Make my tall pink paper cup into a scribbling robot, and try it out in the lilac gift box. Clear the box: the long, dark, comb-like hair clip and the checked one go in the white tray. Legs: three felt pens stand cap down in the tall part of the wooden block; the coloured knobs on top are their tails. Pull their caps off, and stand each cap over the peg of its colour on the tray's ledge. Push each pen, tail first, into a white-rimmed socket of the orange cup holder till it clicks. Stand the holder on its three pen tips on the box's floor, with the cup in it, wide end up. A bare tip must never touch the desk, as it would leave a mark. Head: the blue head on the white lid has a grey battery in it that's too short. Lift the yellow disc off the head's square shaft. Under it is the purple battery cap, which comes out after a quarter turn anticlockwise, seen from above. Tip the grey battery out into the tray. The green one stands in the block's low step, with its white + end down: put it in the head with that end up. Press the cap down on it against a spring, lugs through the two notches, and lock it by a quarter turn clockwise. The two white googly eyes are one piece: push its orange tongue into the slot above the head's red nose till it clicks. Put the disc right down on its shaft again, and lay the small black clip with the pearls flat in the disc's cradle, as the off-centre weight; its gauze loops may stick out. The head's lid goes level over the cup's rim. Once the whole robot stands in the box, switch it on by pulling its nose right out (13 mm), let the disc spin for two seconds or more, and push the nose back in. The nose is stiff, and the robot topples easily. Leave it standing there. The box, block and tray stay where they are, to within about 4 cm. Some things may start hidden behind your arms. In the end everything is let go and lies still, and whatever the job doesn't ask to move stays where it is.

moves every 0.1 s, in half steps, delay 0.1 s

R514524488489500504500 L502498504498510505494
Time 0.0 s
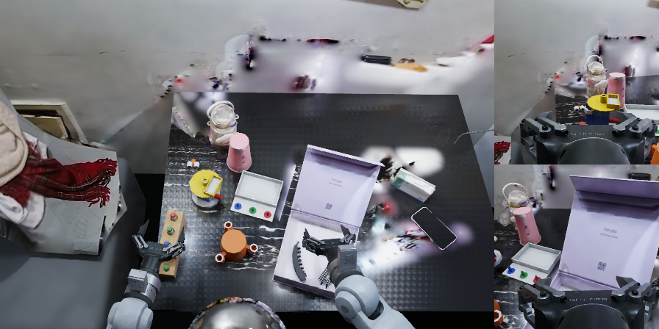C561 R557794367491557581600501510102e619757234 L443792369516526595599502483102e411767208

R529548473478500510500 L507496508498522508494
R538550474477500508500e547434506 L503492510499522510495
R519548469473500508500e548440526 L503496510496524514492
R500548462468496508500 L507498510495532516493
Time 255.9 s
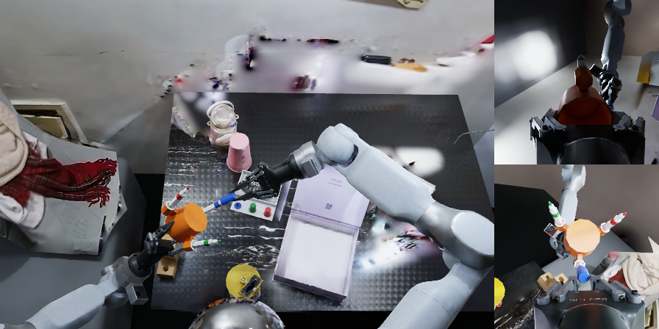C561 R490752368414544476453446570020e614709320 L464753352570439538560578516084e365744268

R501504497499500498481
R501504497
R501504497
R501504497
R501504497
hold
R507500501
R511496503
R514494504
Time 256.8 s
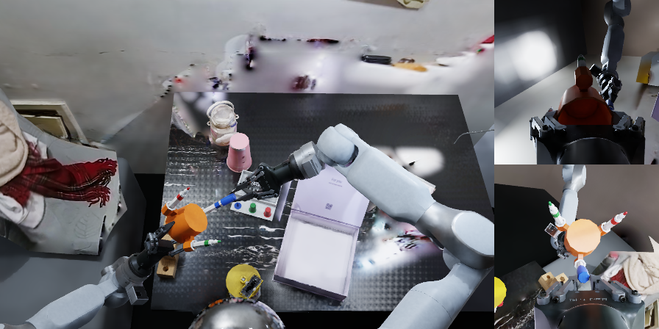C561 R490752368414545476453447570020e614709319 L464754351570439538560578516084e365744268

R515494508
R518492508
R517492507
R512494505e503512496
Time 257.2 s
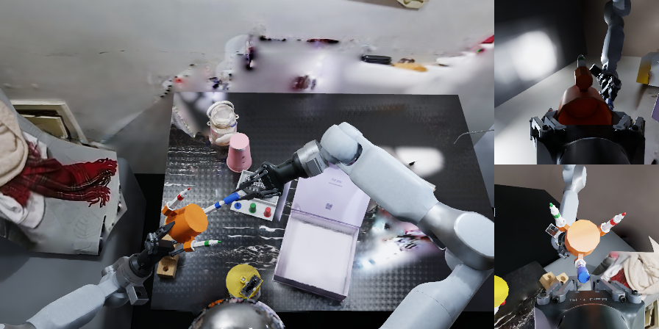C561 R493751369414545476453447570020e615709319 L464754351570439538560578516084e365744268

R505498504e501512497
hold
hold
hold
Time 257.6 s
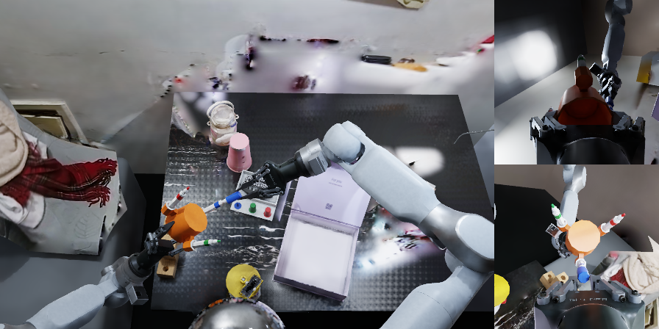C561 R494751369414545476453447570020e616710318 L464754352570439538560578516084e364743267

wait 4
R516490505 L516500475502494504490
R533482510 L532502451505486509490
R541476516 L526502461501492506490
R541474516 L512500484
R533506523504502491490 Le502508487
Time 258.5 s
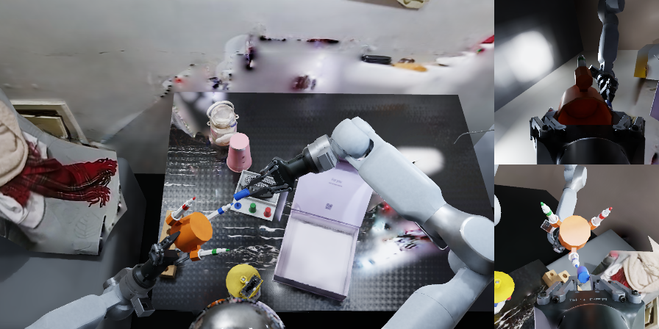C561 R500748370414545475452447570020e616709317 L468754346569441541556580521084e364742265

R525536534506502478490 Le503510485
R506556531508500473490 L504502498
R492562527508500473490 L504502498
R489558522505500477490 L504502498
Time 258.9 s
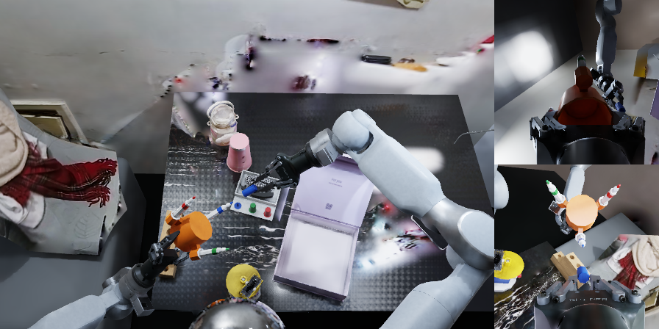C561 R503756376422559478445451568020e614707320 L468753346570441541556580521084e364743264

R489558522505500477490 L504502498
R488564525506502474490 L503502496
R486558521507500476490 L503502496e504510486
R488558520507500476490 Le505512484
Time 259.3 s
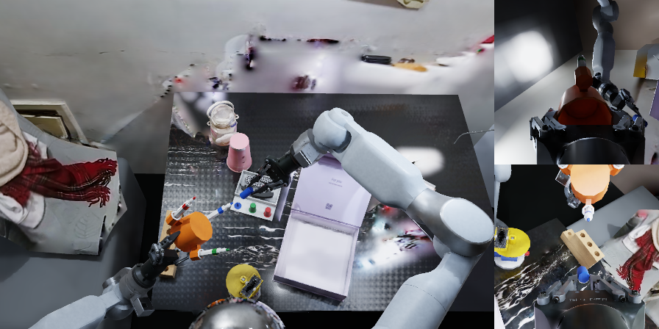C561 R501769381434573482437459566020e607705326 L468754346570441541555581521084e364743263

R488564525508500473490
R489560522507500476490
R489558522505500477490
R491564525506502474490
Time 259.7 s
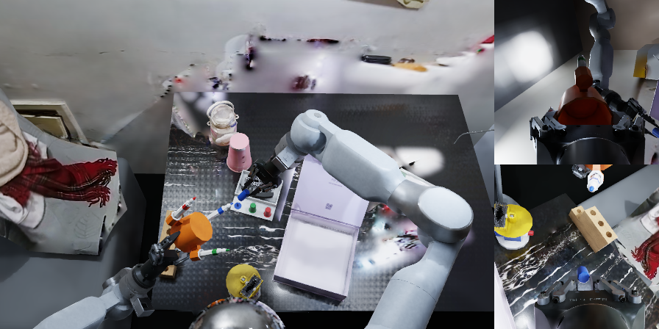C561 R499781385448584486430468563020e599704332 L468754346570441541556580521084e365744261

R489560522507500476490
R488560520507500476490 Le505510488
R491566525506502474490 Le506512485
R488562520504500475490
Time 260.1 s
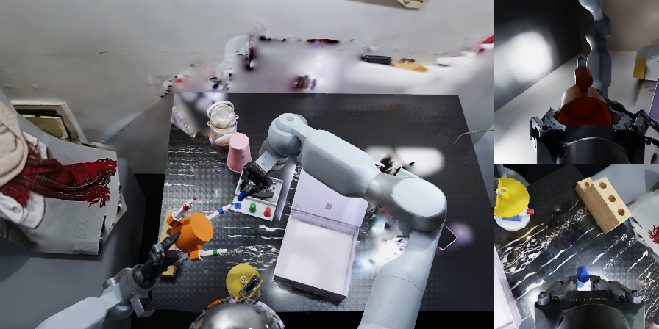C561 R497794390464593491425478562020e588704337 L468754345570441541556581521084e365745260

R491562521506500474490
R492562523509500475490
R492560518505500477490
R495538512504502486490
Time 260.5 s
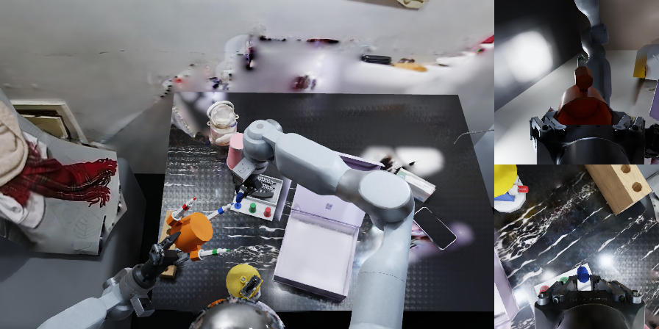C561 R495806394482598495422488561020e574706342 L468754346570441541556580521084e365745259

R498530513503502489490 Le505510488
R500530513502500487490 Le506512485
R496530509502500487490
R499524510503502489490
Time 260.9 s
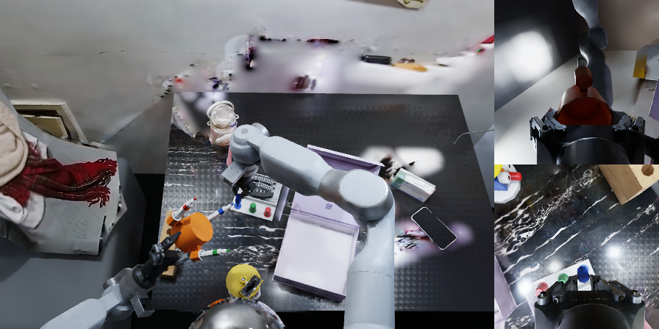C561 R494813397491600497421494561020e566708344 L468754346570441541556581521084e366747258

R500520509502502492490e480520502
R498518505502500495490e484520500
R495516503500500496490
R497512506502500495490 Le505510488
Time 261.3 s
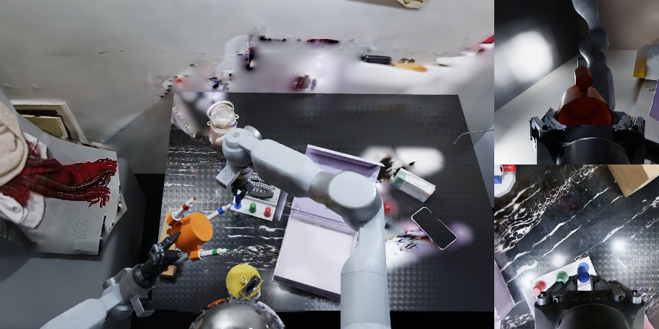C561 R494817398496600499421498561020e561711344 L468754346570441541556580521084e366747257

R498514505503500494490 Le507512487
R500512504
R501508502
R502502504
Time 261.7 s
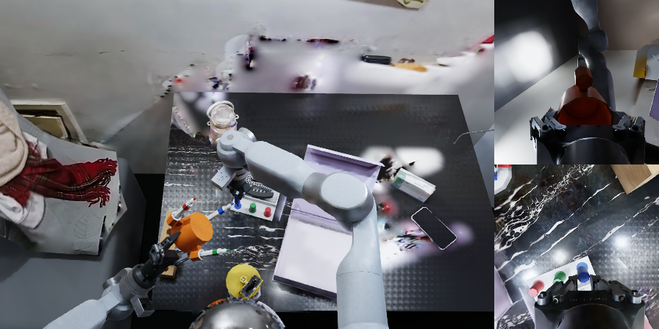C561 R493819399499600500421499561020e558712345 L468754346570441541556580521084e367748256

hold
hold
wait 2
R502514504504502503490
R502526508506502506490
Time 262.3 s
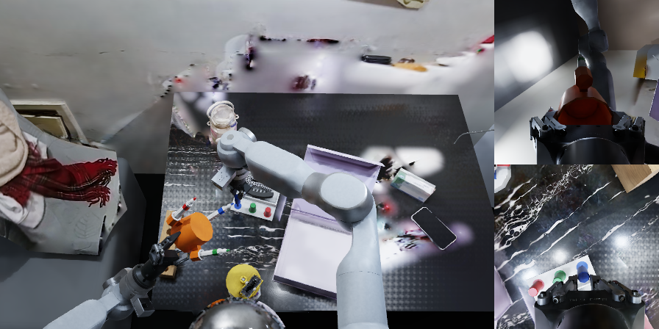C561 R493819400498600502421497562020e558713345 L468754346570441541556580521084e367748256

R507532501
R506528499
R502522499
R500512500e503524496
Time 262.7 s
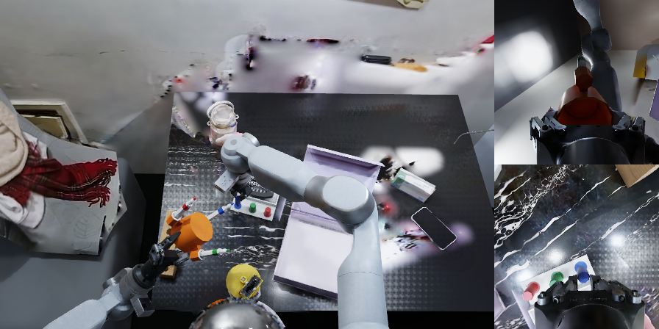C561 R494825400497600503422496562020e559716344 L468754346570441541556580521084e367748256

R500510500e503524496
R497512499
R503514501
R500514500
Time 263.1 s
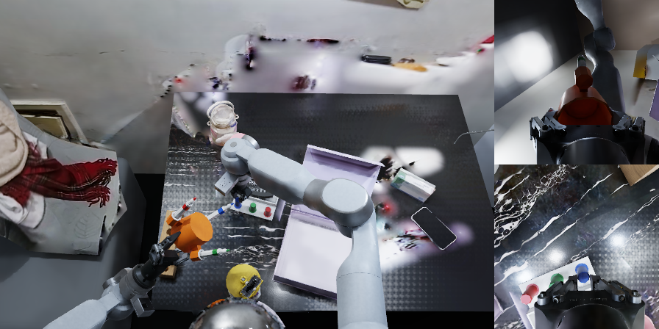C561 R494827400497600503422496562020e559719344 L468754346570441541556580521084e367748256

R499512498
R500508500
Re501512497
Re504510498
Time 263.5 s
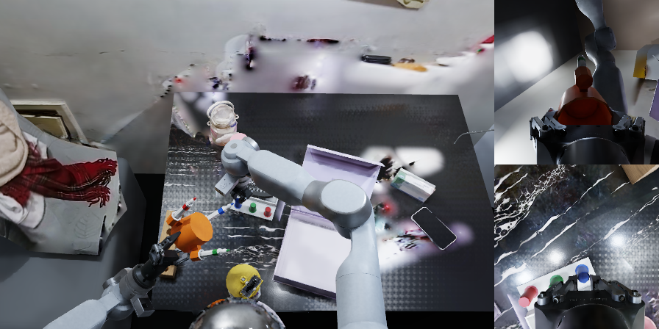C561 R494829400497600503421496562020e559720344 L468754346570441541556580521084e367748256

hold
hold
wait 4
R500500500500500500515
R500500500500500500515
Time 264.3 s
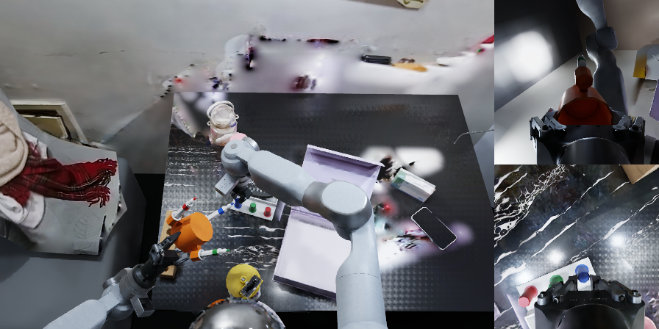C561 R494829400497600503422496562020e559721343 L468754346570441541556580521084e367748256

R500500500500500500513
hold
hold
hold
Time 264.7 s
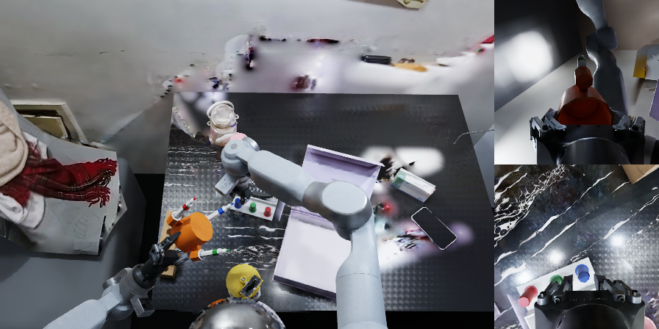C561 R494829400497600503422496562033e559721343 L468754346570441541556580521084e367748256

hold
R500470500 L530508502502504512490
R500440500 L558518502507506526490
R495440503 L550508504507504521490
R503444510498496501500 L545506503506504519490
R518440515495494503500 L553510501506506524490
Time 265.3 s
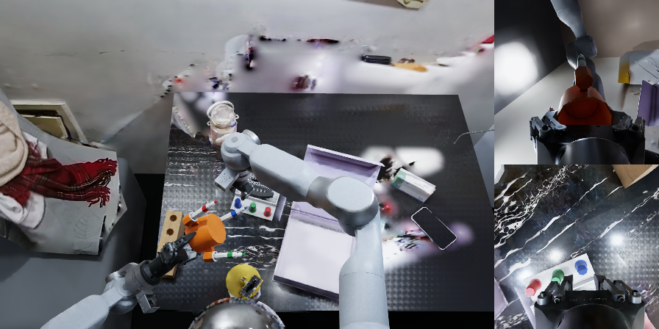C561 R494819400497600501421497561033e562715344 L479758346580452537542588522084e367748258

R522436527497494504500 L551508502508506523490
R525442537498496505500 L549506503508506523490
R522446540499496510500 L552508504506504524490
R525446546500496509500 L549504503508504523490
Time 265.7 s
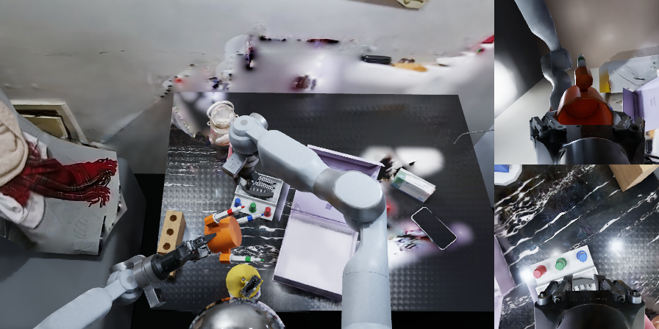C561 R498809405494600499418495557033e564711344 L489760347588465532529593524084e366748261

R522448549505498513500 L548502501508506523490
R514448554506500519500 L548504504508506523490
R517452552506502519500 L546502500507506521490
R511454558510504522500 L550502500506506524490
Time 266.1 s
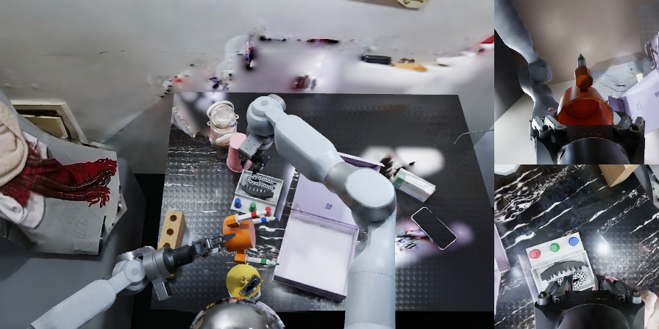C561 R503798416482598502419484556033e569708343 L500763347594481527511595528084e367748265

R506454561514504526500 L556502502508508527490
R507466546511504519500e527490495 L543496499507506521490
R507484521504504507500 L544498501508506523490
R497496504 L556504502508508532490
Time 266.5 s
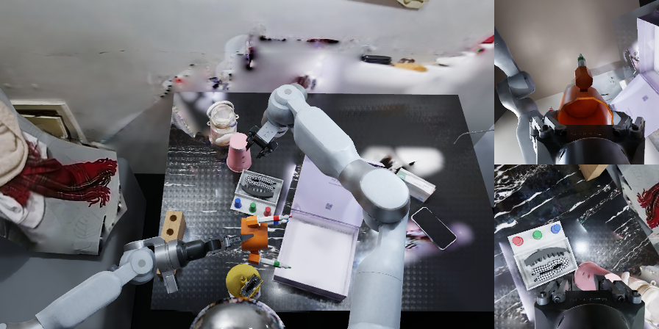C561 R504791424470595509423470556033e573707343 L509766348597499522493595532084e369750271

R496498500 L561498503511510533490
R496498500 L560496501511510533490e531528556
R496498500 L557500503509510534490
R496498500 L554496503511510533490
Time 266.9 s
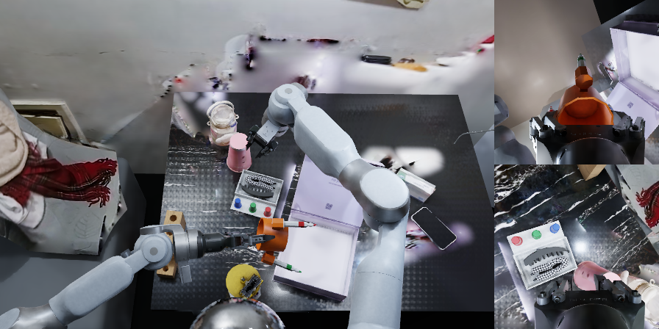C561 R504791424470595509423470557033e573707343 L520768348596521517474589538084e373754280

R496498500 L550500504511508533490
L549502503509510534490e542494598
L547502502509510534490e545480608
L542506507512510534490
